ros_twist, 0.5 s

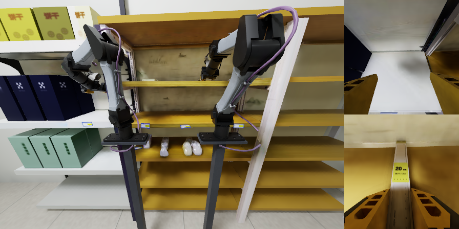R 315 -234 279, 85 0 -53, 0 -100 -1, 34. L 272 510 209, 83 0 -56, 1 -100 1, 93. Camera -445 -4 264, 95 2 -31, 1 -100 -2

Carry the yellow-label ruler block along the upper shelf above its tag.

right_twist: {linear: {x: -0.001, y: 0.000, z: 0.001}, angular: {x: 0.00, y: -0.01, z: 0.00}}
right_gripper: {position: 0.000}
left_twist: {linear: {x: 0.000, y: 0.000, z: 0.000}, angular: {x: 0.00, y: 0.00, z: 0.00}}
left_gripper: {position: 0.093}
